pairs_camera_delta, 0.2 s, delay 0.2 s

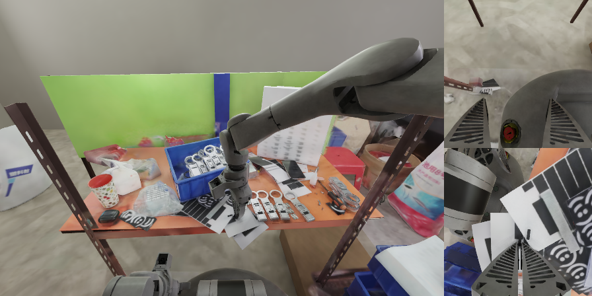R 63 259 692, 8 85 53, -39 -46 80, 4. L -193 538 701, 1 58 81, 100 0 -1, 119. Base. Camera 588, -1 -86 -50

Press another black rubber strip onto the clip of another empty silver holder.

R: position x=+4 y=-18 z=-9 rotation rx=-1.2 ry=-1.1 rz=+1.6 grip=-4 | L: position x=+0 y=+0 z=+0 | base forward=+0 left=+0 turn_left=+0.0
